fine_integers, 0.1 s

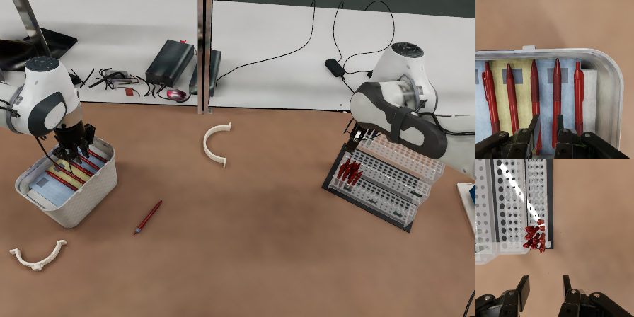R 629 -439 265, 0 1 -100, -85 52 0, 44. L 630 360 160, -2 0 -100, 83 -56 -2, 24. Camera -10 -6 1097, 57 -9 -82, -3 -100 9
62897,-43910,26457,-15396,27364,90,4352,62982,35984,16003,-27697,-14661,291,2389

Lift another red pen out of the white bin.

62896,-43902,26459,-15391,27367,94,4356,64081,36016,14280,-27769,-14619,-54,2339
